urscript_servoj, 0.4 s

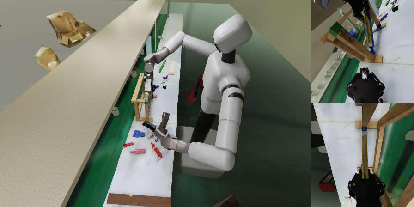R joints 103 15 -117 -73 36 47 65, 474 -72 143, 0 -5 -100, 100 3 0, 22. L joints -26 65 69 -94 -9 -20 4, 458 180 66, 65 -69 -31, -67 -35 -65, 14. Camera 303 798 906, 10 -70 -71, -99 -15 0
servoj([1.7911, 0.2585, -2.0422, -1.2788, 0.6259, 0.8197, 1.1423]) # right
rq_move(175) # right
servoj([-0.4619, 1.1382, 1.1957, -1.6361, -0.1491, -0.3490, 0.0743]) # left
rq_move(206) # left

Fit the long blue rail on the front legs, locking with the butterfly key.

servoj([1.7803, 0.2290, -2.0459, -1.2569, 0.6342, 0.8250, 1.1310]) # right
rq_move(255) # right
rq_move(255) # left
